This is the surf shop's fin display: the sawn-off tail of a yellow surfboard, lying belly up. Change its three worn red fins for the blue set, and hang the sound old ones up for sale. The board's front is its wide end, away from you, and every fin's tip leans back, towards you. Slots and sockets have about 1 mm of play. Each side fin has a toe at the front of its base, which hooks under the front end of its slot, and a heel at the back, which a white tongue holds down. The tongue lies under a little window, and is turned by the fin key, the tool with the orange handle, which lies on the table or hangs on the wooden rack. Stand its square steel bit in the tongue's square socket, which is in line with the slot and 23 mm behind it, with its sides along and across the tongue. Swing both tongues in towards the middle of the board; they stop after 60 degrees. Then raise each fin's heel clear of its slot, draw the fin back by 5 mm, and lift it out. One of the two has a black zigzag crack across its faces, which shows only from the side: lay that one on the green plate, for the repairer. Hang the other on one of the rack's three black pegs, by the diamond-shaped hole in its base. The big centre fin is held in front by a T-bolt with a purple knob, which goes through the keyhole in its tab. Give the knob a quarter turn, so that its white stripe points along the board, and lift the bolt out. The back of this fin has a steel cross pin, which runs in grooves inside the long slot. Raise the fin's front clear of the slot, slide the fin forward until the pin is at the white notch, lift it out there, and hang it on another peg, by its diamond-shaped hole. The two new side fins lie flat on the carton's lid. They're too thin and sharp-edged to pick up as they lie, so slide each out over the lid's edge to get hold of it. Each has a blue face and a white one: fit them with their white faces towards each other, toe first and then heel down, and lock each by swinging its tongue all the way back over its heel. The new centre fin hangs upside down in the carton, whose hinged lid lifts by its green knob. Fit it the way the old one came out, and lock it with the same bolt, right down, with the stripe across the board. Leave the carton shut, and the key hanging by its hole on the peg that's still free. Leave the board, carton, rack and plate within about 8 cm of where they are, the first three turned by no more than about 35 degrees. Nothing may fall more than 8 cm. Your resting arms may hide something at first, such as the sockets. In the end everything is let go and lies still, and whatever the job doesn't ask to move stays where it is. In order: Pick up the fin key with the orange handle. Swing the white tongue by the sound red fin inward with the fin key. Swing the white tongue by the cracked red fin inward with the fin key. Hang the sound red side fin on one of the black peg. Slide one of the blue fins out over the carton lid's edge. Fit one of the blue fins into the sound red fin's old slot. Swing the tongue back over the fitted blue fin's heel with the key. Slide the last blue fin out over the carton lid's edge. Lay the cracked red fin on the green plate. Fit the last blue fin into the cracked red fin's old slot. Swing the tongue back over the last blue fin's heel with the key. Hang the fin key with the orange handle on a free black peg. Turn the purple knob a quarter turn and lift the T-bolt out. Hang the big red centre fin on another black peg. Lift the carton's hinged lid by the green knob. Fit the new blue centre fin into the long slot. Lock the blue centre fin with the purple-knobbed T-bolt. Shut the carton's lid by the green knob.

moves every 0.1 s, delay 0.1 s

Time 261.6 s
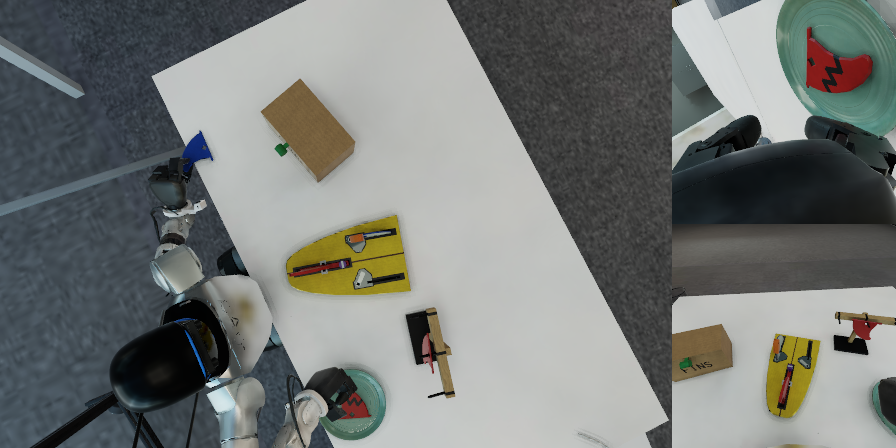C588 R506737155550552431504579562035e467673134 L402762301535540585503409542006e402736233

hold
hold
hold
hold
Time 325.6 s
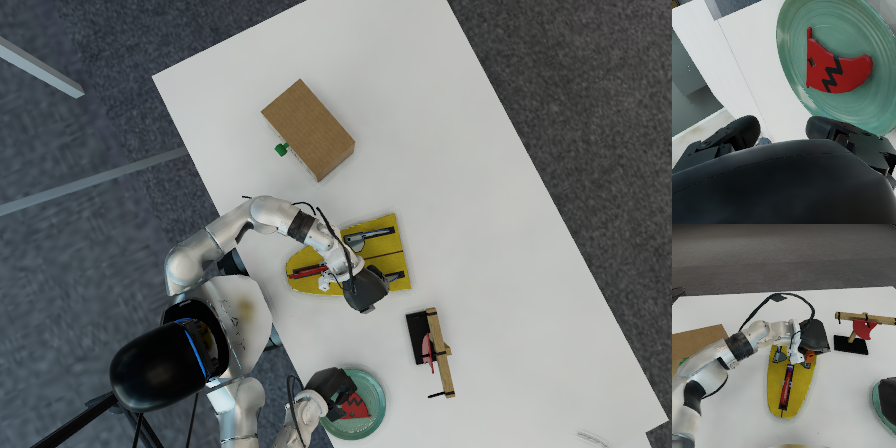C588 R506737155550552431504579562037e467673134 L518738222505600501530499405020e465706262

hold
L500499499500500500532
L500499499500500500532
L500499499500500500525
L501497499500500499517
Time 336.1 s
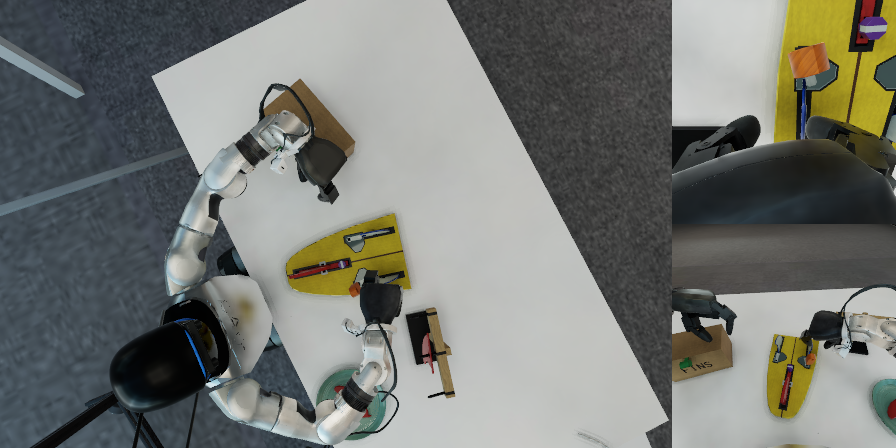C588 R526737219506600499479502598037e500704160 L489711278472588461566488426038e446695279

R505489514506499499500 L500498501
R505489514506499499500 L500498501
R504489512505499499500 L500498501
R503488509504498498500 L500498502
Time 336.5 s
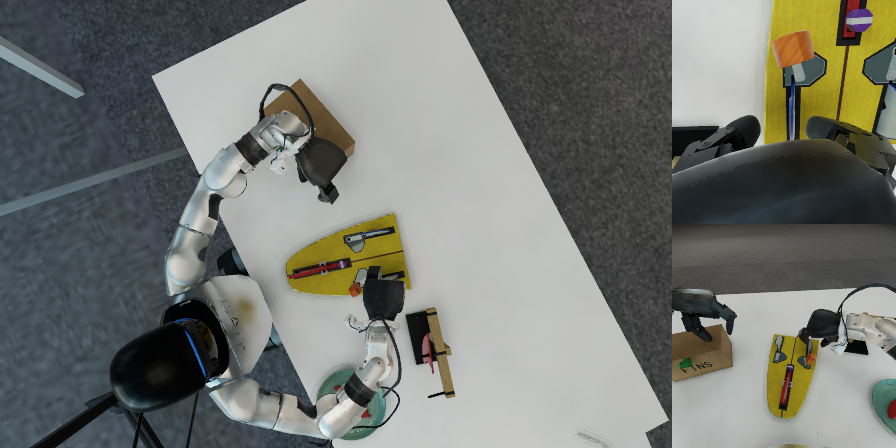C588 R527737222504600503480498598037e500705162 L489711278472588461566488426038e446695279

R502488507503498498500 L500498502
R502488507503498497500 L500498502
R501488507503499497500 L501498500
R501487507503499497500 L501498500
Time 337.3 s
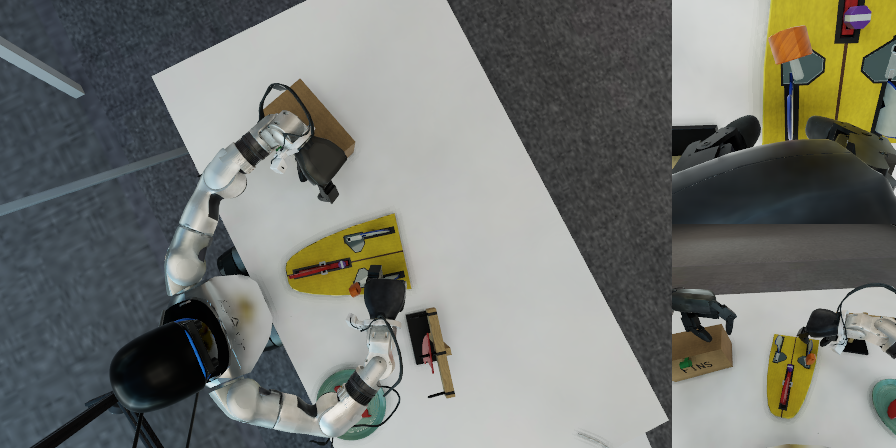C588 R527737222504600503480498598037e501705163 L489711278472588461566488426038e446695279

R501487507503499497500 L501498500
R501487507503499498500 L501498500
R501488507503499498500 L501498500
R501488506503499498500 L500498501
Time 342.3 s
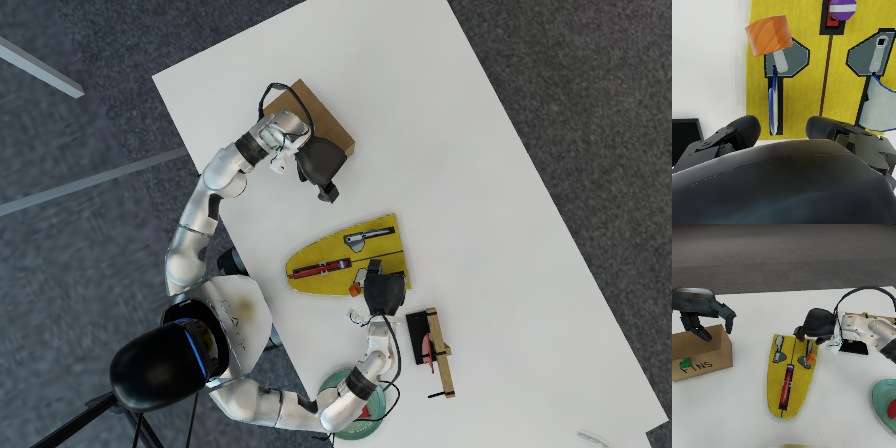C588 R528737226507599510477492597036e501706165 L489711278472588461567488426038e446694279

R500513497498501501500
R500513496497501501500
R500514495497501501500
R500516495497501501500
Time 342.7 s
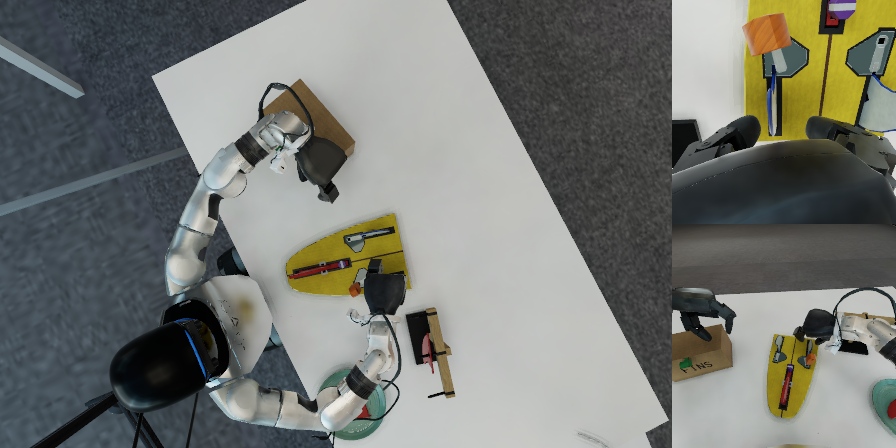C588 R528738227507599510477492597036e501706165 L489711278472588461567488426038e446694279

R500516495497501502500
R500516494497501502500
R499516494497501502500
R498516494497500501500
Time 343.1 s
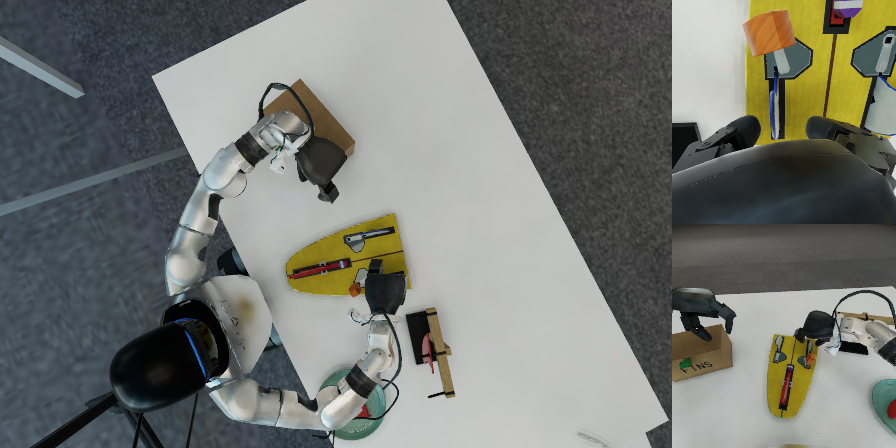C588 R529741226507599509478493597036e501707165 L489711278472588461567488426038e446694279

R498513495497500501500
R499511496
R499510496
R499509496
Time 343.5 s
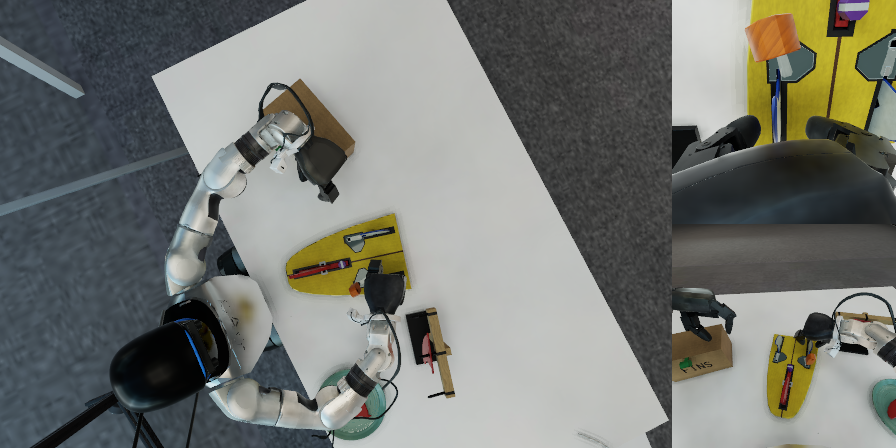C588 R529742226507599508478494597036e500707165 L489711278472588461567488426038e446694279

R499509496
R499509496
R499509496
R499508496
R498508496
R498507497
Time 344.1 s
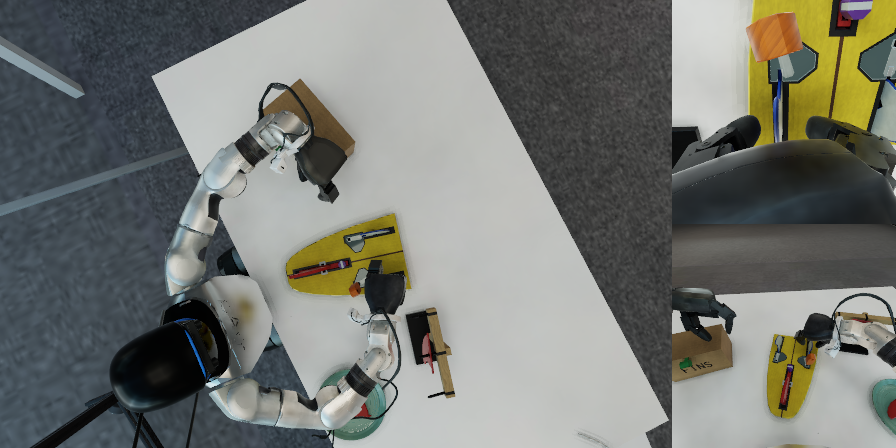C588 R529743226507599508478494597036e500708165 L489711278472588461567488426038e446694279

R498506497
R499506498
R499506498
R499506498
R499505497
R499505497
R499505497
R499505497
R499505497
R499504498
R499503499
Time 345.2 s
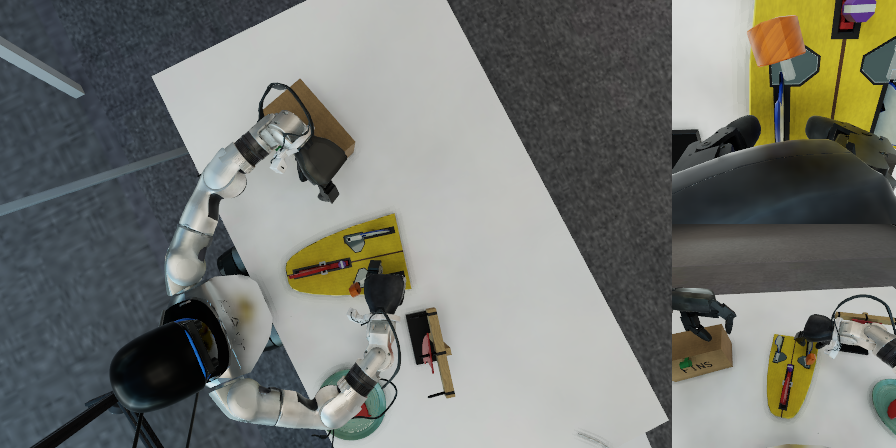C588 R528744225506600507478495597036e500708165 L489711278472588461567488426038e446694279

hold
hold
hold
R500501499500500500466
R500501499500500500466
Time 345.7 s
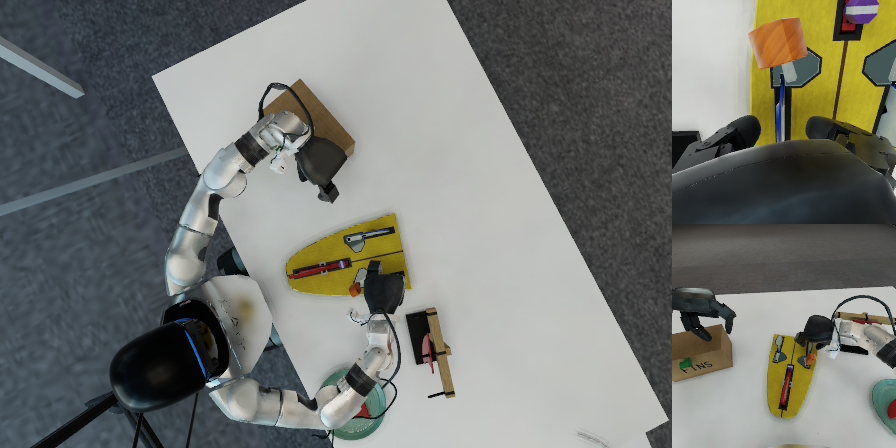C588 R528744225506600506478495597031e500708165 L489711278472588461567488426038e446694279

R500500500500500500477
R500500500500500500494
hold
hold
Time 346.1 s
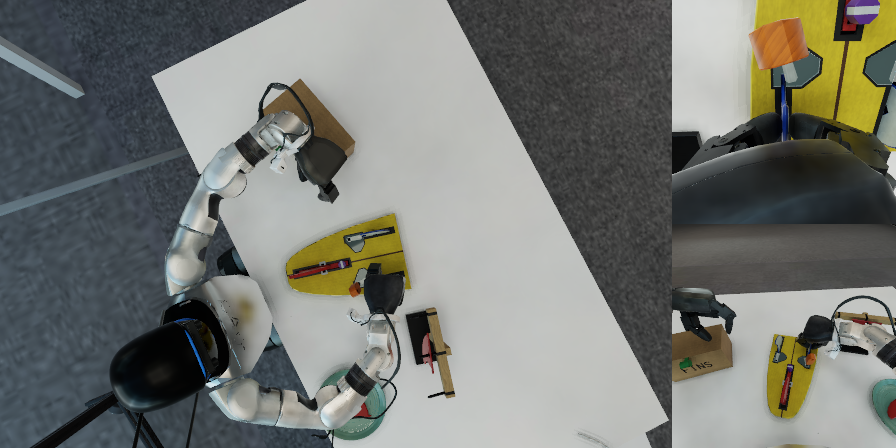C588 R528744225506600506478495597003e500708165 L489711278472588461567488426038e446694279

hold
R500501501
R501503501
R501504502
R500506502
R501506499
R501506496
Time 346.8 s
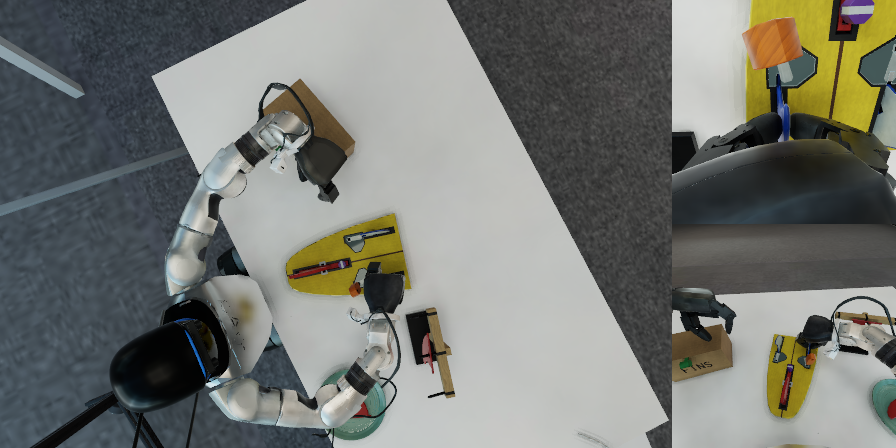C588 R528744226506599508477493597003e500708166 L489711278472588461567488426038e446694279

R500507495
R500507496
R500507496497502501500
R500507496497502501500
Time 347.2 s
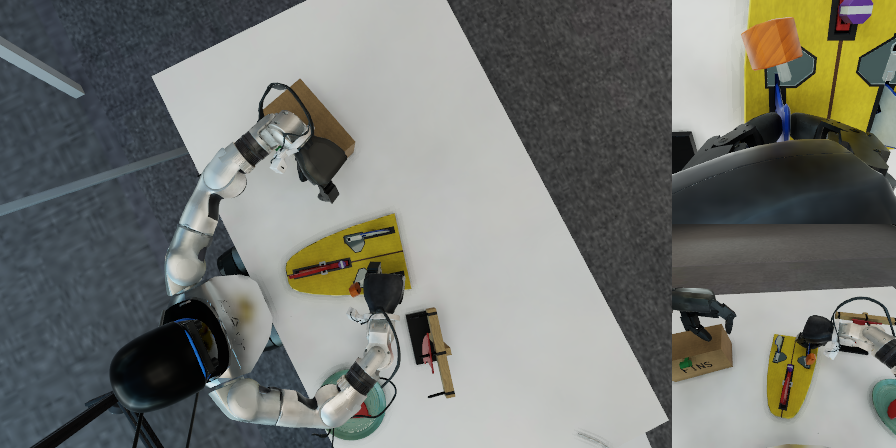C588 R528744226506599509477492597003e500708166 L489711278472588461567488426038e446694279

R500507496497501501500
R500507496
R500507495497501501500
R500507496497501501500
R500507496497501501500
R500507495497501501500
R500507496497501501500
R500507496497501501500
R500507496497501501500
R500507496497501501500
R500507496497501501500
R500506496
R500506496
R500504498499501500534
R500502499499500500534
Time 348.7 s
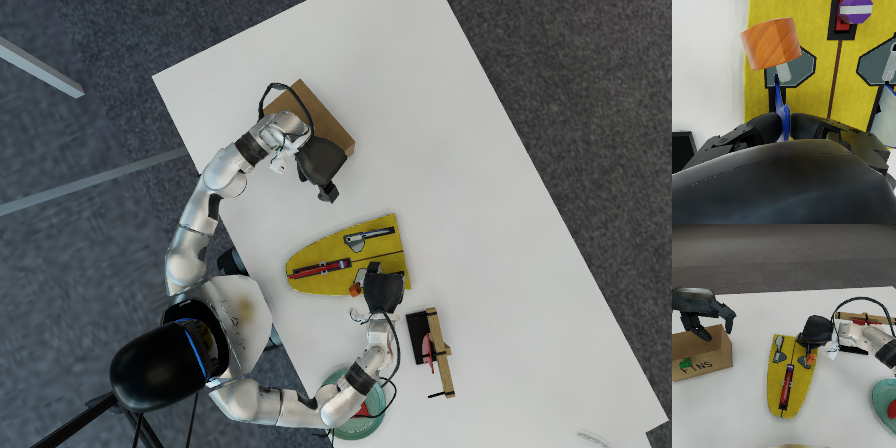C588 R528745226506599509477493597004e500709166 L489711278472588461567488426038e446694279

R500501499500500500527
R500496502502500500518
R500496502502500500512
R501496502502500500509
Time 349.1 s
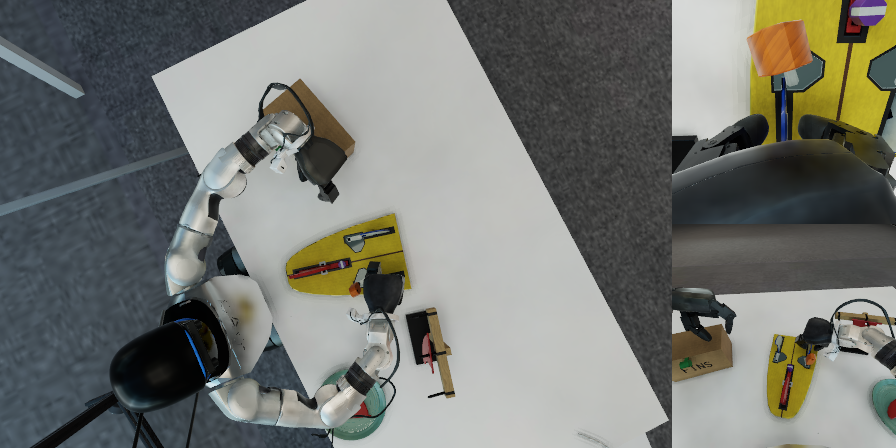C588 R528746225506600506478495597025e500709165 L489711278472588461567488426038e446694279

R501496502502500500507
R501496502502500500506
R500496502502500500505
R500496502501500500505
R500496502501500500505
R500496502502500500505
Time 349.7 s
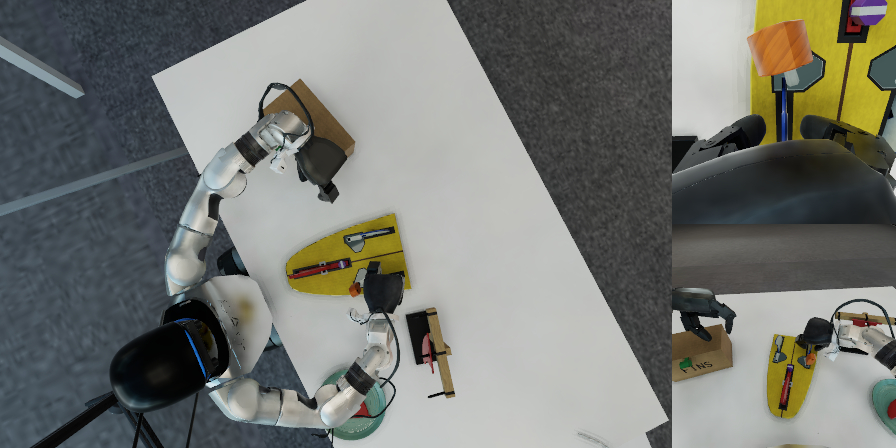C588 R528747225506600506478496597028e500709165 L489711278472588461567488426038e446694279

R500495503502499500505
R500495503502499500505
R500495503502499500505
R501495503502500499505
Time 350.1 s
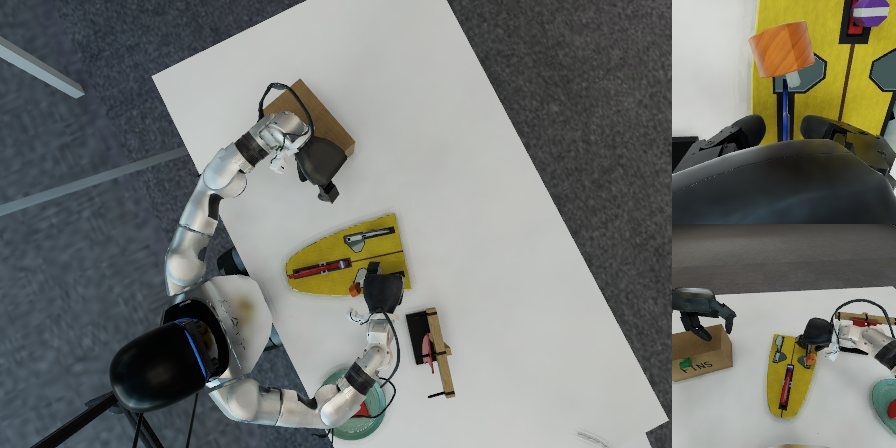C588 R528747225506600506478496597028e500709165 L489711278472588461567488426038e446694279

R501495503
R500487503
R499481501
R499472501
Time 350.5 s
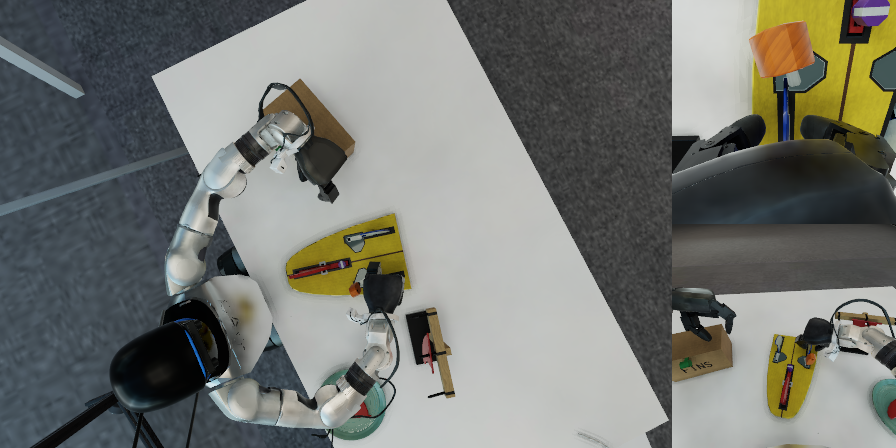C588 R528746224506600505478497598028e500709165 L489711278472588461567488426038e446694279

R500464503504499500500
R496461503505497496506
R492462501506496493506
R487467500507494487508
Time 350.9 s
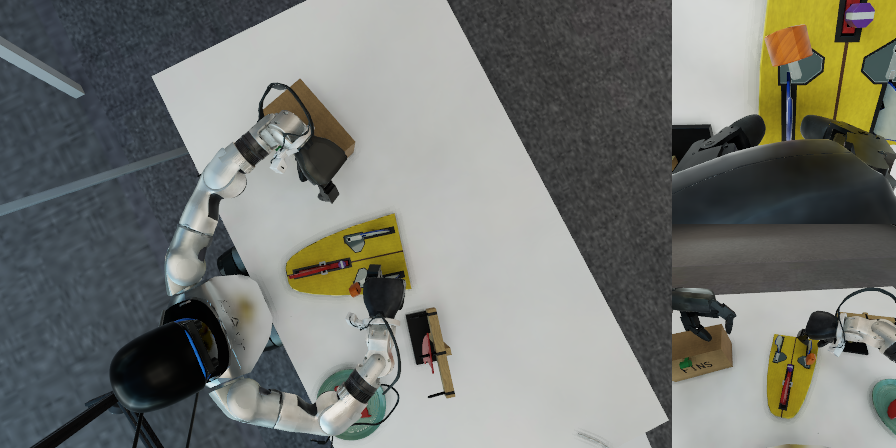C588 R527738223508600505477497597029e500706162 L489711278472588461567488426038e446694279

R483472500508493483508
R481479498508492480509
R481481499509492479508
R481485499509491479510
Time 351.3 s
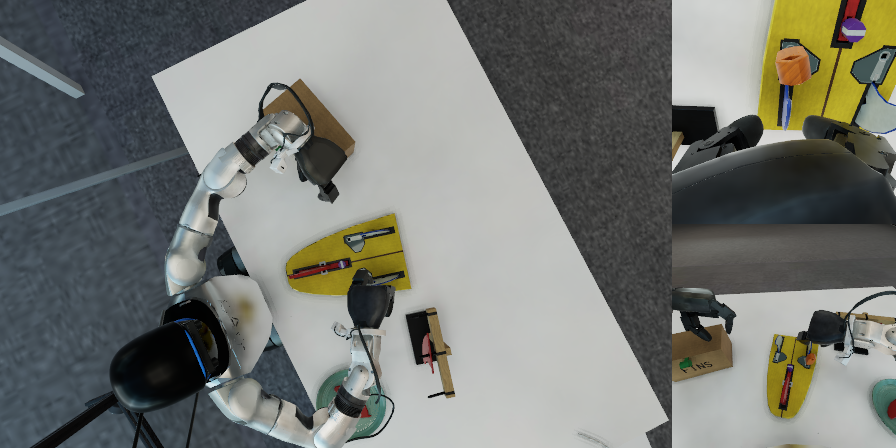C588 R522731221524596513469495595032e498704154 L489711278472588461567488426038e446694279

R482488498509491479509
R482492497509491478510
R483494497509492478509
R483497498508492478508
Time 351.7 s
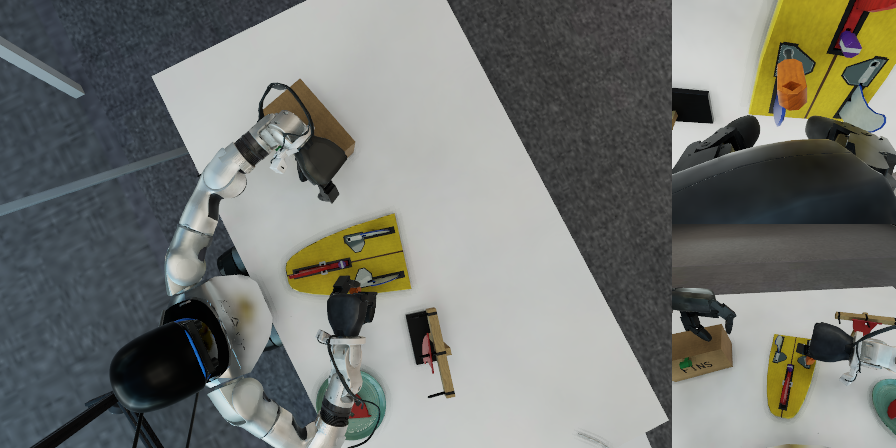C588 R515730219542587524458495591037e493706147 L489711278472588461567488426038e446694279

R485498499507493480506
R489499499506494484505
R491500499505495488505
R493502499503496491505
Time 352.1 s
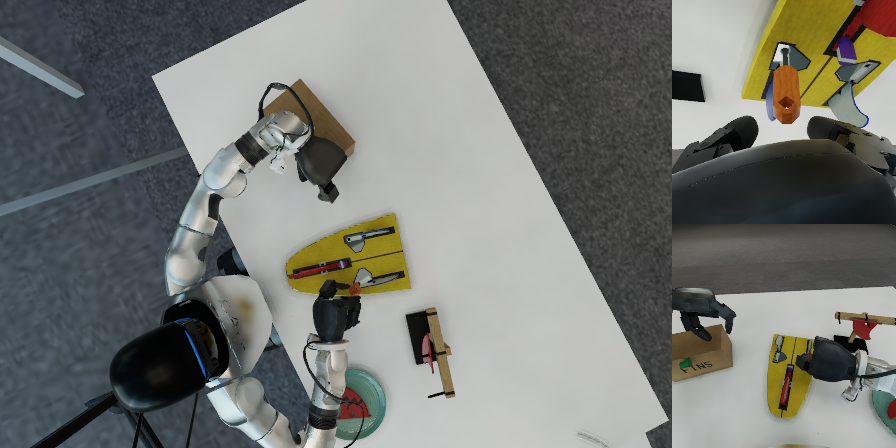C588 R510731218557575533451498587040e489708143 L489711278472588461567488426038e446694279

R492504499503496492505
R493504498503497493505
R493505498502497493505
R493504498502497493500
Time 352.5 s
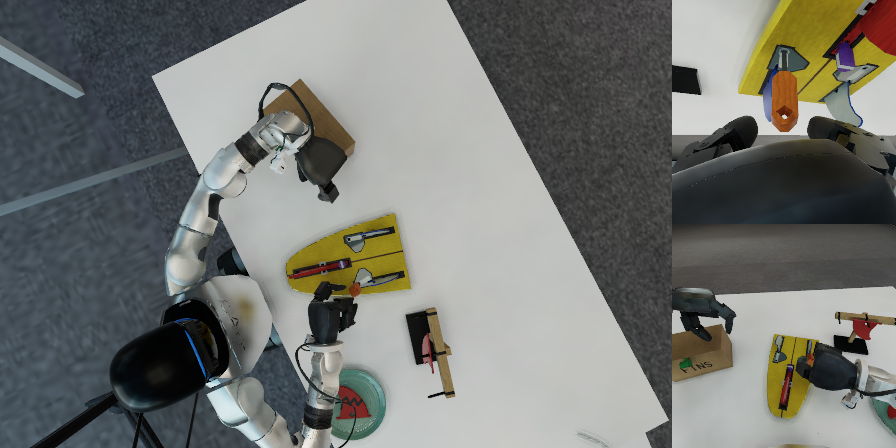C588 R508733218562569537448499586040e487710141 L489711278472588461567488426038e446694279

R494503499502497495500
R495501500502498497500
R497499501
R497500500
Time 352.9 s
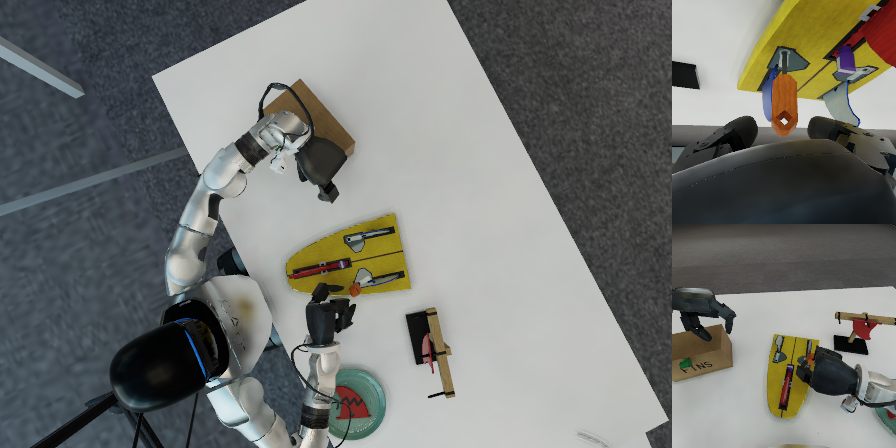C588 R507734217565565540447501585041e486711141 L489711278472588461567488426038e446694279

R497500501
R497500501
R497500501
R497500501
R497500501
R497500500
R497500500
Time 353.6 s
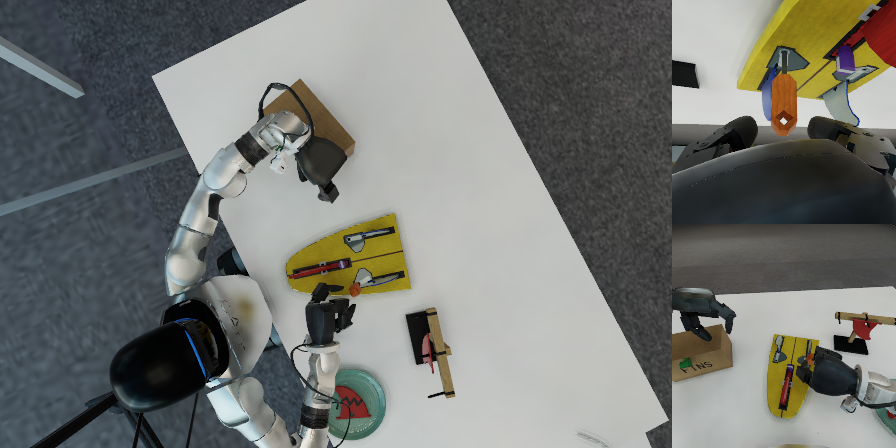C588 R507734217565565540447501585041e485711141 L489711278472588461567488426038e446694279

hold
hold
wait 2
R504504502
R508508504499499500500
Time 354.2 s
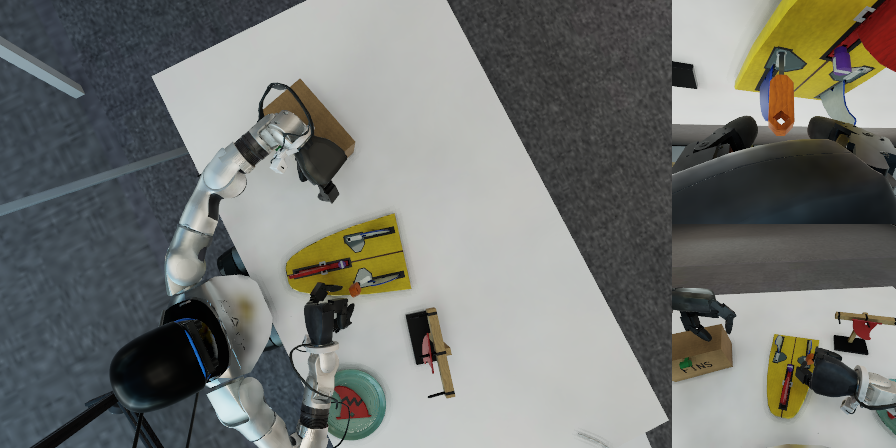C588 R506734218564565541446500584041e485711141 L489711278472588461567488426038e446694279

R511510505
R512509505499498499500
R510506505
R507503503
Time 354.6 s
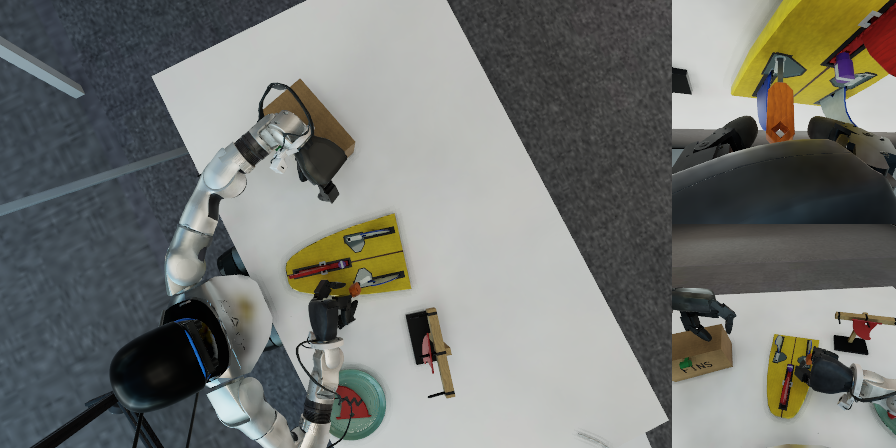C588 R508737219563566542445500583041e486713142 L489711278472588461567488426038e446694279

R506502503
R507502504
R508503505
R509503504500499498500
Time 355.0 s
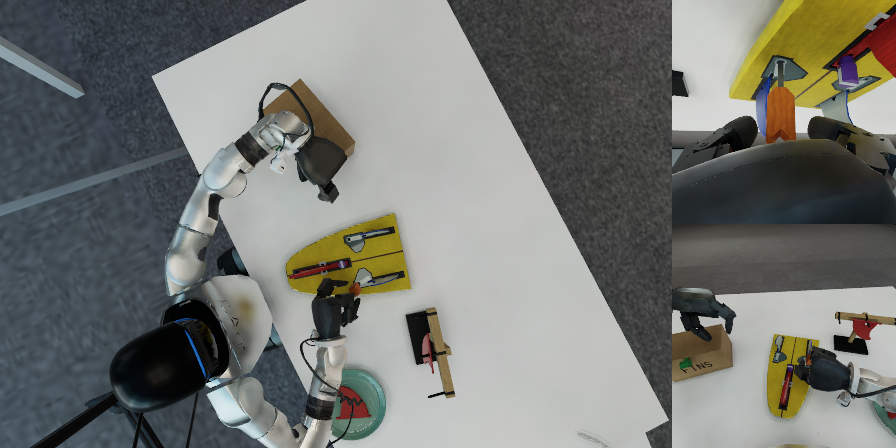C588 R510739220563566542445500583041e487714144 L489711278472588461567488426038e446694279

R507501503
R505499502
R503497502500499499460
R502497502500499499460
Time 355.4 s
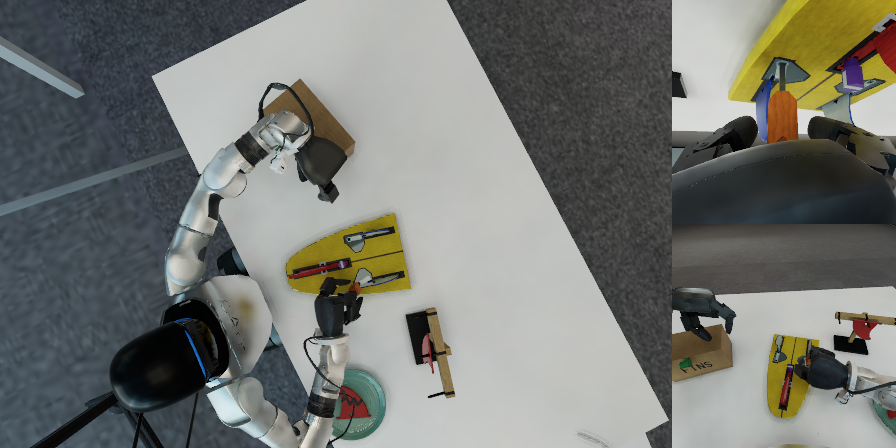C588 R511740220563566542444501583037e487715145 L489711278472588461567488426038e446694279

R503497502500500499470
R502497502500500499482
R502497502500500499482
R502497502500500499482
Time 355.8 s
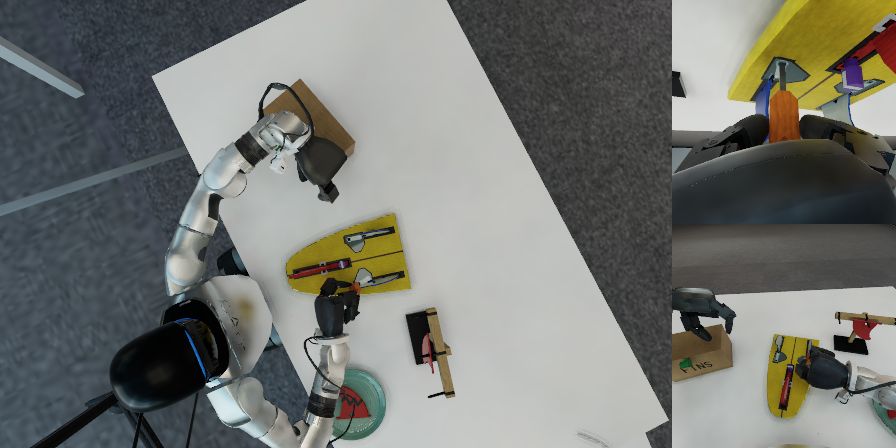C588 R511740221563566542444501583023e487715145 L489711278472588461567488426038e446694279

R502497502
R503497502
R502497502
R502497501
R502497501
R502497502
R502497502
R502497501
R502497501
R502497502
R502497502
R502497501
R502497501
R504498502499505504490
R505499503498511508490
R506498504497514511490
R507498504496515511490
R507499504495515511490
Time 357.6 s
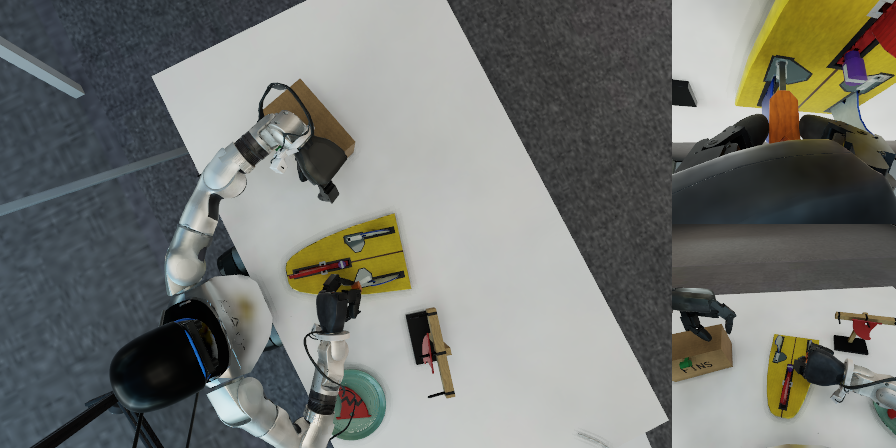C588 R513740222562571533454499589023e488716147 L489711278472588461567488426038e446694279

R508499504495516511490
R505499502497516508490
R502500501498515504490
R501499500499515502490
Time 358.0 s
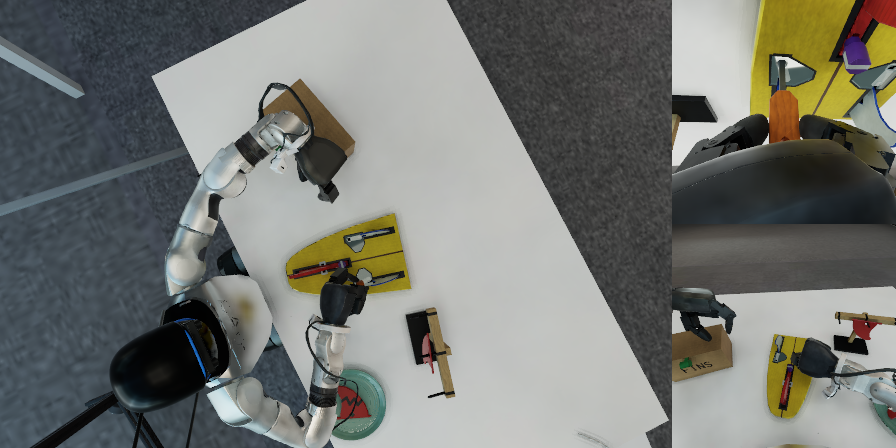C588 R515740223559579518472499596023e490718150 L489711278472588461567488426038e446694279

R500500500500515500490
R500500500500515500490
R500500500500516500490
R500500500500515500490
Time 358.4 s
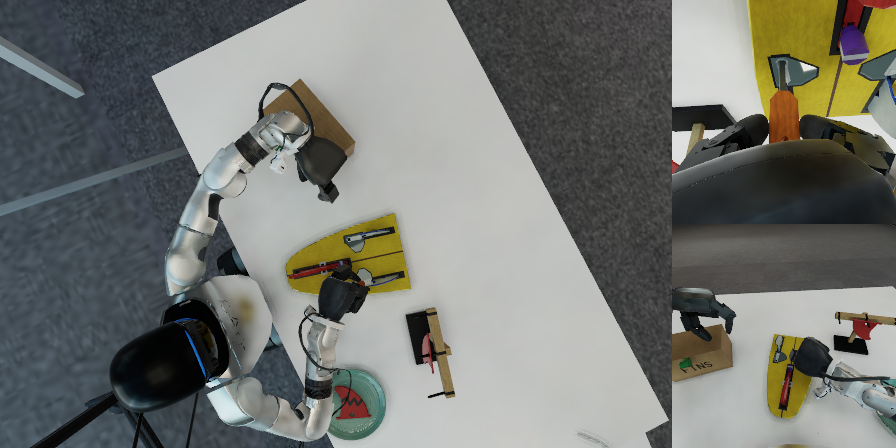C588 R515740223560580507490499599023e489722153 L489711278472588461567488426038e446694279

R500500500500516500490
R501500499499510499490
R501500499499505499490
R502500498
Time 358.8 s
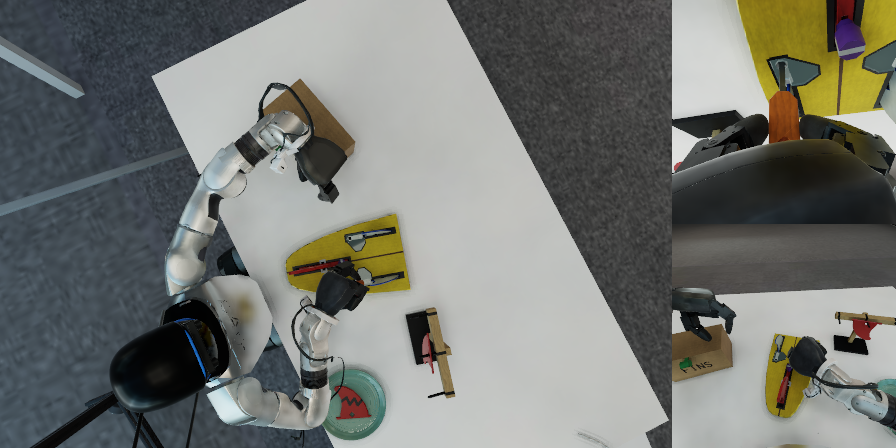C588 R514740223560580499504498600023e488726157 L489711278472588461567488426038e446694279

R502500499
R502500499
R502500499
R502500499
R502500499
R502500499
R502499499
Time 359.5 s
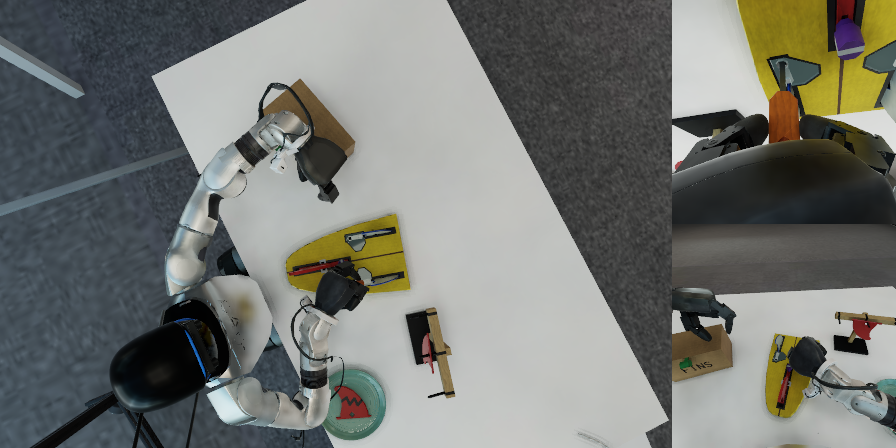C588 R514740223561580498504499600023e488726157 L489711278472588461567488426038e446694279

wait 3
R501500499500494500490
R500500499500487500490
R499499500500485501490
R498498501500485501490
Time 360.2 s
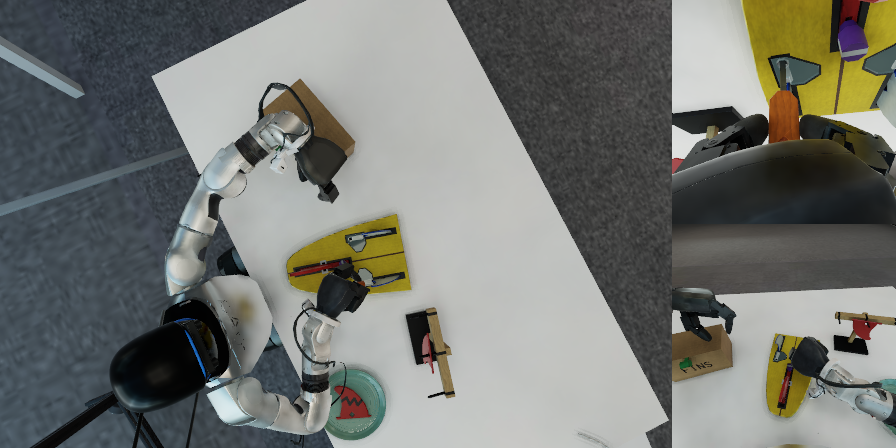C588 R515740223561579503497499600023e488724155 L489711278472588461567488426038e446694279

R498496502500490501490
R498493502500495501490
R498488503
R498484503
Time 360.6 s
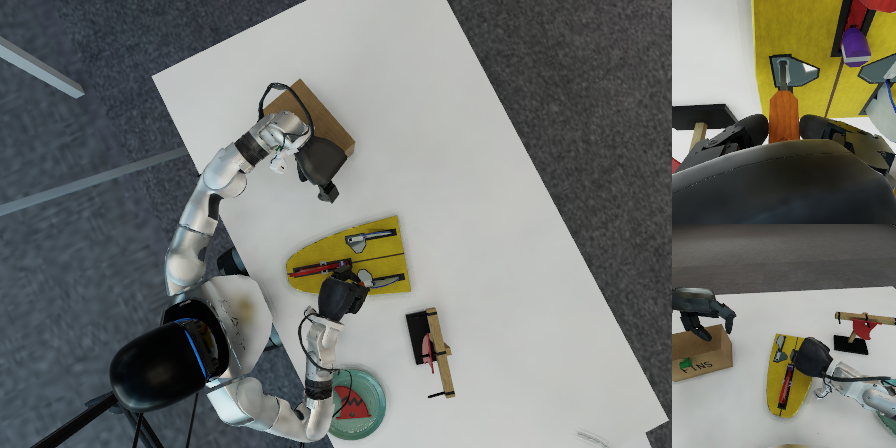C588 R515740222560580507488500599023e489721153 L489711278472588461567488426038e445694280

R498481503 L504509489503494499500
R499481503502498500490 L509518478507489498500
R499482503502498499490 L508525475510490500500
R499481502502498499490 L512527469510491499500
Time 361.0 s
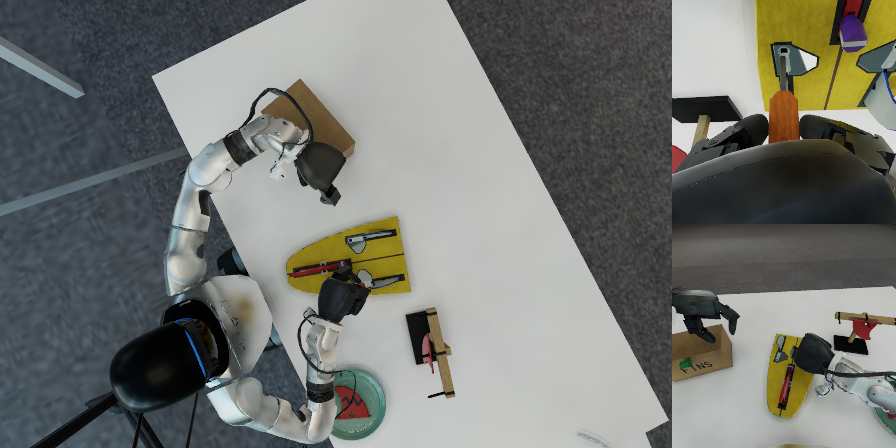C588 R515735222560580506489501599023e491719153 L490713275477590463573490432038e439693282

R499479502502497500490 L513526470510488497500
R499480502502497500490 L511522475509488497500
R505481490502497499490 L511521476509489497500
R511482477502497499490 L511520478509488497500
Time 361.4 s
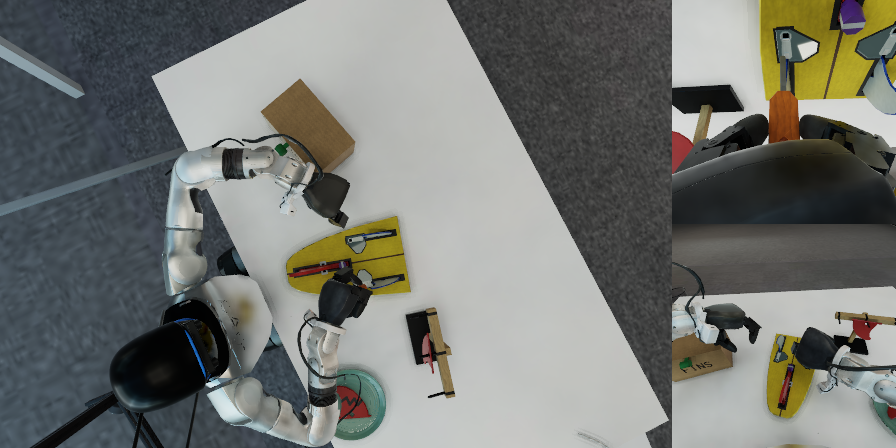C588 R516730221560580506488501599023e492715151 L494722264483594470580496440038e433693283

R516480469503497498490 L511522476510487496500
R507487482503497500490 L508514484507491497500
R508488482503496500490 L508514485507491497500e511504498
R511489478503496500490 L509516483508490496500
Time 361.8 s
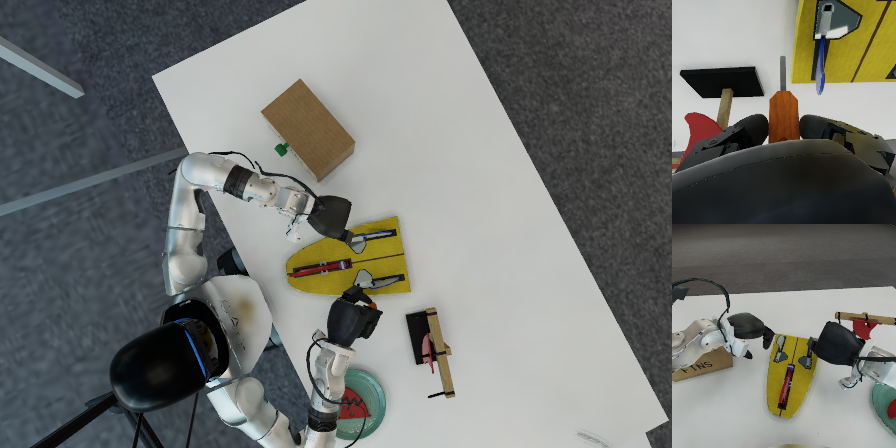C588 R521726212562578507487502599023e489707143 L497728256488596477586499450038e436695282

R517489467502497500490 L510521477509488496500
R511490480503498501490 L508513486507491496500
R512491479504498500490 L509511488508491495500
R514492475504497500490 L511513485509490495500
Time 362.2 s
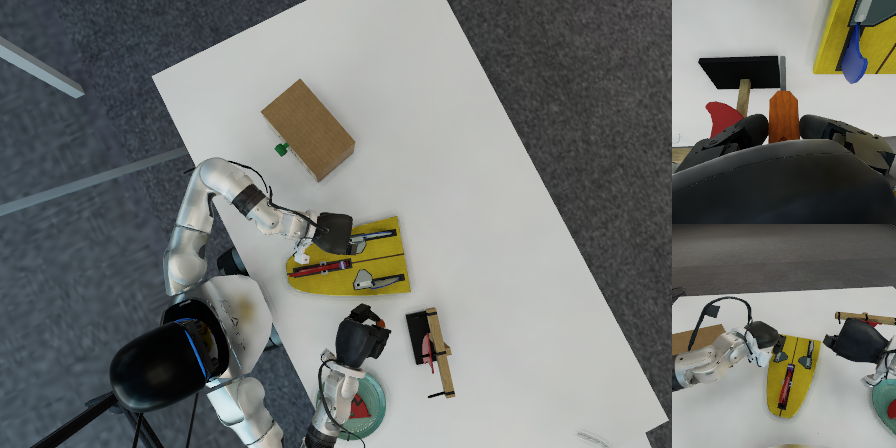C588 R525723202562578509484502599023e484699137 L499735249491598483591501460038e443698280

R520493464 L512517477510489495500
R514492478503499500490 L509510489507490495500
R514495477503499499490 L509511490508490495500
R516496473503498499490 L511513486508489494500
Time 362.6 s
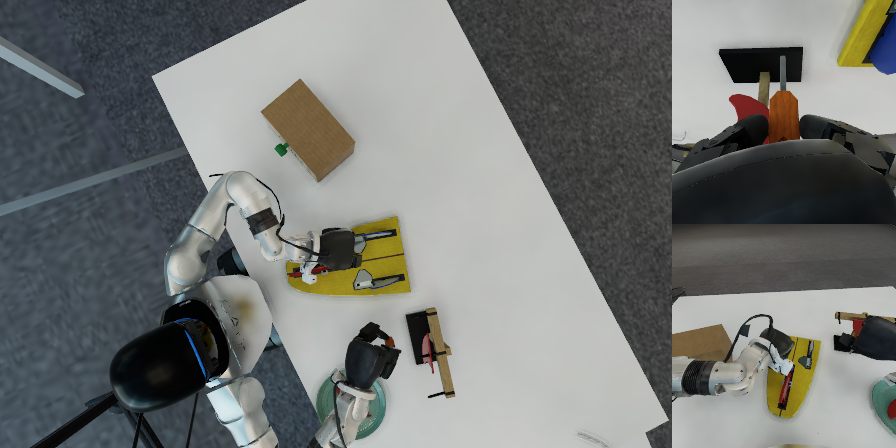C588 R530723193563577510482501598023e480693134 L502740243494599491595503469038e453703274

R521497463 L513517477509489494500
R515497474 L510510490507490495500
R514501473501499499490 L506503499505494496500
R515503469 L504498503502497496500
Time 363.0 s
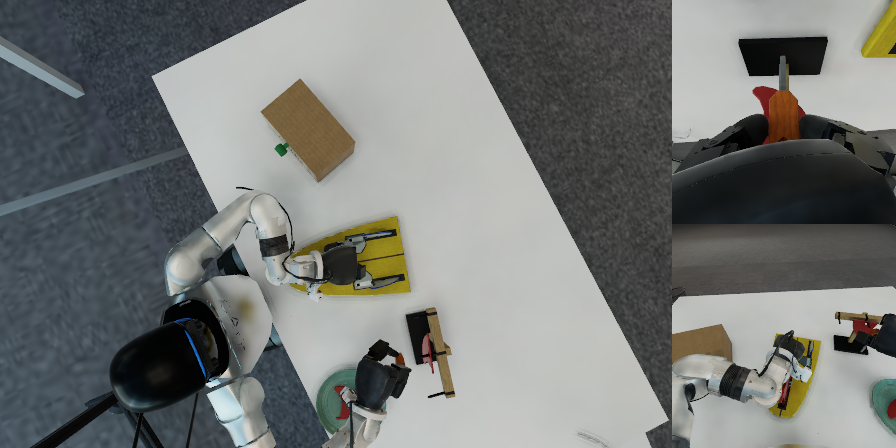C588 R536722184563576513481500598023e479691133 L504746236497600499598503479038e462707265

R519504463 L503497499500500497500
R514503472501500500490 L504496498500501497500
R512502478 L503496498500501497500
R511500481502499498490 L503496498500501497500
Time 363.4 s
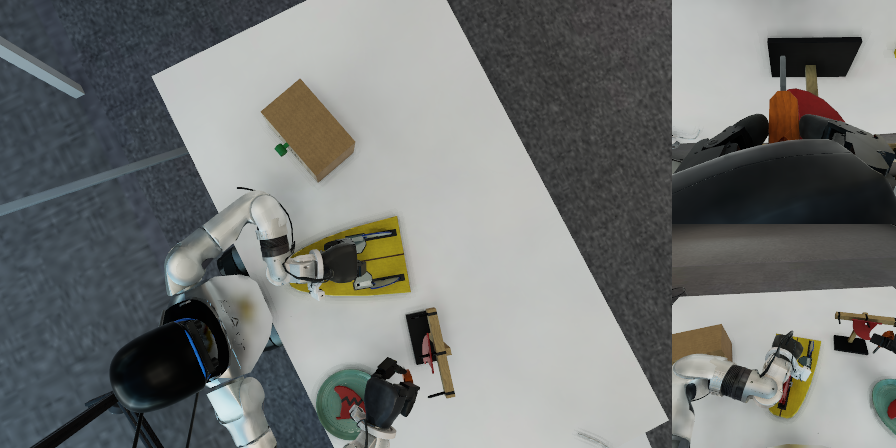C588 R540725173563576513480501598023e480692134 L504746237497600500598503481038e462707265

R511500482 L503496498500501497500e497507500
R509499484 L503496498500501497500e497507500
R507498488 L505495498499501496500
R506497490 L505494497499501496500
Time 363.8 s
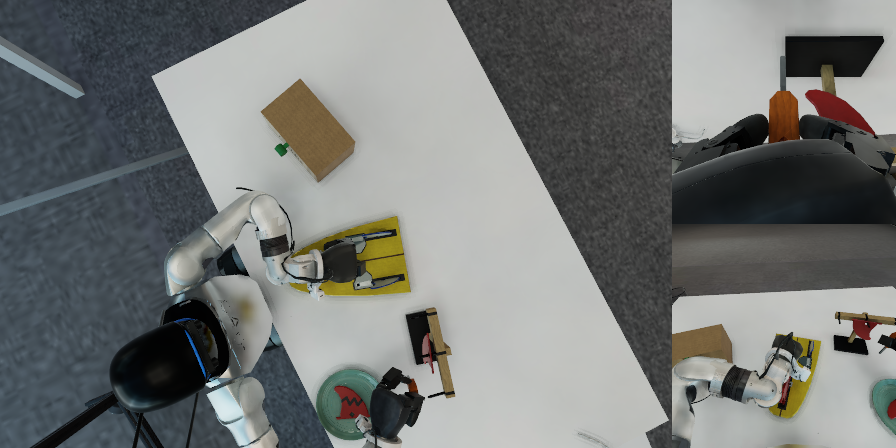C588 R543727168564576513479501598023e481694134 L504746237497600501598503481038e462708265

R506497492502499498490 L504496498499500497500
R506497492 L503496498500500497500
R506497492 L503496498500500497500
R505496492 L503496497500501496500
